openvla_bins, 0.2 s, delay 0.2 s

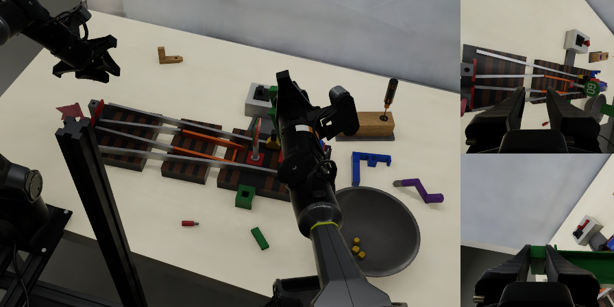R 108 -103 906, 1 -63 78, 30 74 60, 18. L -254 -170 1103, 56 35 75, 83 -30 -47, 28. Camera 960, 0 -63 -78

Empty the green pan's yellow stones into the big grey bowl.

111 125 132 130 133 109 0 128 128 128 128 128 128 72
